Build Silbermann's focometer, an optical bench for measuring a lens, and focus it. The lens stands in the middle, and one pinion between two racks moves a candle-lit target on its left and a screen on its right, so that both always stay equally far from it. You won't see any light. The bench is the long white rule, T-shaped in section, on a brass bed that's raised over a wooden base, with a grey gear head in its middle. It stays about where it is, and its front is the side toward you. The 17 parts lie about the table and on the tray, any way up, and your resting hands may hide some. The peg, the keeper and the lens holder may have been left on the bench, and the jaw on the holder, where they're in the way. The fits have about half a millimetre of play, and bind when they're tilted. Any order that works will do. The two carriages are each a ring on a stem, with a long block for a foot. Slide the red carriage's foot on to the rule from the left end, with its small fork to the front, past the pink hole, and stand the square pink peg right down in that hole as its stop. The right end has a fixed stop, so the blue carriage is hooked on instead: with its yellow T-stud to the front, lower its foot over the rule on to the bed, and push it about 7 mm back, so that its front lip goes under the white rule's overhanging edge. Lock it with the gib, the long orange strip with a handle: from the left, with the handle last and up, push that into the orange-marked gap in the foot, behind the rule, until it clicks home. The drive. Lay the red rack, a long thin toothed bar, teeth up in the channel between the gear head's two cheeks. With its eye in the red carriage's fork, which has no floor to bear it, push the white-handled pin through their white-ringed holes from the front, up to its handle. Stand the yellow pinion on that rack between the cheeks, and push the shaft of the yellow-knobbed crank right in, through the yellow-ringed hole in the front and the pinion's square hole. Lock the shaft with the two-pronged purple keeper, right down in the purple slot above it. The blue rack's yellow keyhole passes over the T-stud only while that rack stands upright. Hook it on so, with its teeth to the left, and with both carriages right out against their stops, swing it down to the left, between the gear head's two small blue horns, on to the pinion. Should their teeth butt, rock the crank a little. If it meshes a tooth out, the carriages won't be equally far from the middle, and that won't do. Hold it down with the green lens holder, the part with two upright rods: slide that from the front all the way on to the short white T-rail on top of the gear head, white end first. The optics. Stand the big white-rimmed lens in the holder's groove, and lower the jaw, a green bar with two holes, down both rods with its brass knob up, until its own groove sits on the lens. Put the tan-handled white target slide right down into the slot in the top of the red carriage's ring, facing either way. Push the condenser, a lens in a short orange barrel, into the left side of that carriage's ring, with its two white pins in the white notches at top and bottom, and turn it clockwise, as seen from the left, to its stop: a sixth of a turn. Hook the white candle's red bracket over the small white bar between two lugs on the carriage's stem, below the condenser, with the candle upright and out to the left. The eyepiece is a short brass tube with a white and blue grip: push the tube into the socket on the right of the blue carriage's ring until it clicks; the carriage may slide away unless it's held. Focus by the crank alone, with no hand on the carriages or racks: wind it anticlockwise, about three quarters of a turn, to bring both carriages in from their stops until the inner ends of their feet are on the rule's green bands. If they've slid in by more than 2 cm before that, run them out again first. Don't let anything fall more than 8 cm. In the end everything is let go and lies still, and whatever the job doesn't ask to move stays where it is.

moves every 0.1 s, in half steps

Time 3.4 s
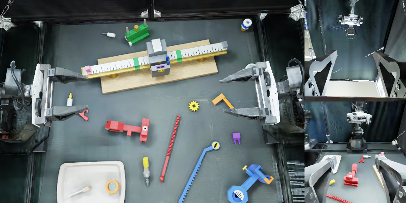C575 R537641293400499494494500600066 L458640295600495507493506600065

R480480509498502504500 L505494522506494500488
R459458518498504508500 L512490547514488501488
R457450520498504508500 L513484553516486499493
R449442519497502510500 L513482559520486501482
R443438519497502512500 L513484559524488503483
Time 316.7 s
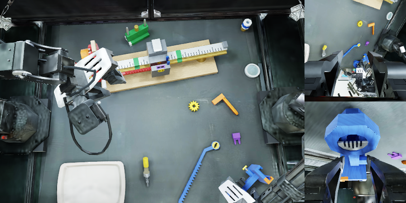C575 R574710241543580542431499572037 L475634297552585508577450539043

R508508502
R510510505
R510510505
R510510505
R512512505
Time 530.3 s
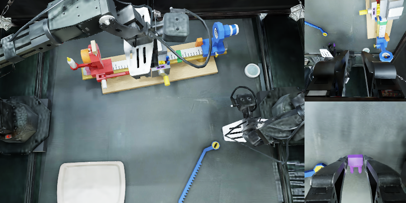C575 R568713284501598519599496515026 L498638315541591504498497600020

R443476551534494498490 L480442467500506494500
R456484538526496499490 L487464481
R450482538526496501490 L494480492
R440476543530496502490 L500490498
R444478541528496501490 L500492498
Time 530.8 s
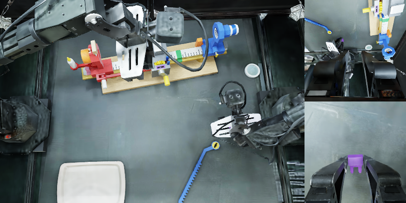C575 R558710294501591541598491518026 L496633312543590503500497600020

R442474543528496503490 L500494498
R436470547532496506490 L500494498
R440472541530498506490 L500494498
R438470541530498506490 L500494498
R432466545532498508490 L500494498
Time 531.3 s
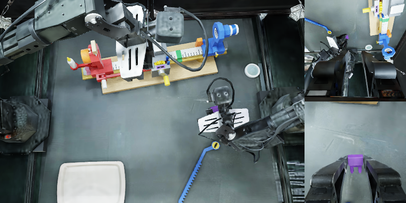C575 R547705303498580560597488519026 L496633312543590503500497600020

R440468541530498508490 L502496498
R438464541532498508490 L500494498
R434460541534498510490 L500494500
R438462535530500510490 L500494498
R438460535530500510490 L502496500
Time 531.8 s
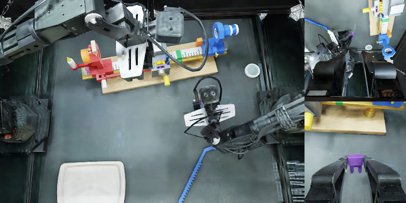C575 R536698311493564577598488519026 L496633312543590503500497600020

R432456539533500512490 L500494498
R440460533529500512490 L500494498
R440456531529500514490 L502496498
R434450533533500516490 L500494500
R445456527527500513490 L500494498
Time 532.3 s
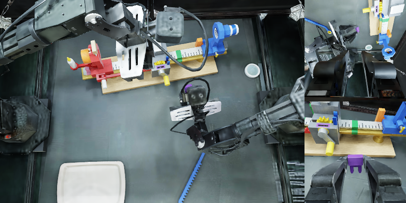C575 R524691318488544589598491518026 L496633312543590503500497600020

R443454527531500514490 L500494498
R435446527535498518490 L500494498
R447454521527500515490 L502496500
R447450519527500517490 L500494498
R439442521533498520490 L500494498
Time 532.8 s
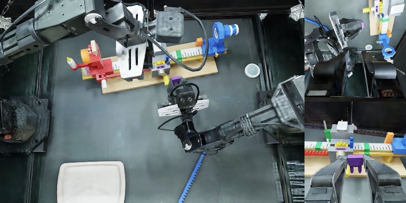C575 R513683322484522596598495518026 L496633311543590503500497600020

R436444539533498520490 L500494498
R445452549527500517490 L502496498
R464466542519502513490 L500496498
R474480539511500511490 L500496500
R480488535506500508490
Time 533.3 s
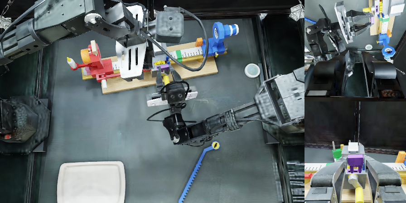C575 R505678330481505598598499519026 L496633311543590503500497600020

R482492535504500508490
R486490531504502508490
R491494522502502506490
R491498512
R493500510
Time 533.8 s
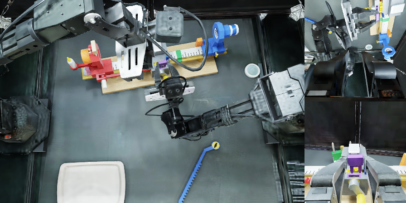C575 R503680334481504598598499519026 L496632311543590503500497600020

R495502510
R495498510
R495496510
R496496508
R494492506
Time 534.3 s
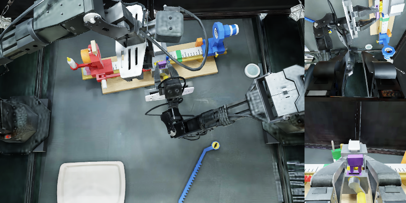C575 R503683335481504598598499519026 L496632311543590503500497600020

R494486506500500506490
R494486506500500506490
R494486506500502506490
R496482506502502506490
R496484506502502506490
R496484506502502506490
R496484506
R496482506502502506490
R496484506500502506490
R496486506
R496484506500502506490
R496486506
R496484506502502506490
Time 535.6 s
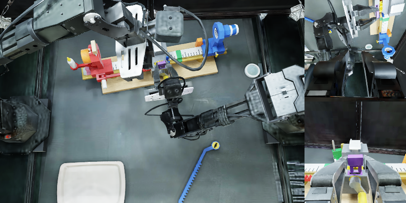C575 R503683335481504598598500519026 L496632311544590503500497600020

R498486504
R498488504
R498490502
R498490500
R498490502
R498490502
R498490502
R498490502
R498490502
R498490502
R498490502
R498490500
R498490502
R498494504
R494496504502500506490
R494502504504500506490
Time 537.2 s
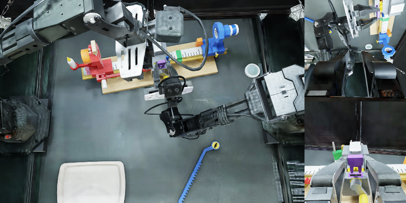C575 R502682336481503598598502519026 L496632311544590503500497600020

R496506502504500504490
R498504500
R498500500
hold
hold
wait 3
